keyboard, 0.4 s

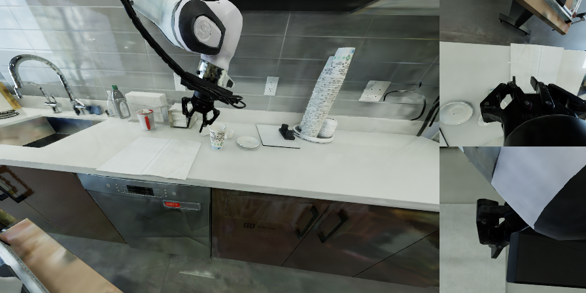R -87 207 462, -33 95 -2, -94 -32 10, 45. Camera 374, 2 53 85, 100 -3 0

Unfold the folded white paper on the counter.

esc
